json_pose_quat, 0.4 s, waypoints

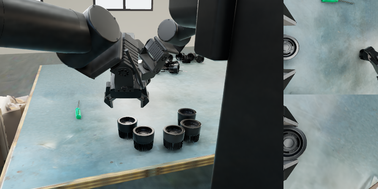R 539 -2 42, 51 21 -83, 39 -92 0, 60. L 215 120 104, 60 -16 -79, -26 -96 0, 79. Camera -419 270 371, 90 -28 -34, -29 -96 1
{"right": {"position": [0.539, -0.002, 0.042], "rotation": [0.056, -0.938, -0.189, -0.286], "gripper": 0.060}, "left": {"position": [0.215, 0.120, 0.104], "rotation": [0.044, 0.937, -0.125, 0.324], "gripper": 0.079}}

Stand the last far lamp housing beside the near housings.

{"right": {"position": [0.507, -0.003, 0.062], "rotation": [0.055, -0.938, -0.187, -0.288], "gripper": 0.046}, "left": {"position": [0.226, 0.158, 0.114], "rotation": [0.043, 0.937, -0.127, 0.321], "gripper": 0.093}}
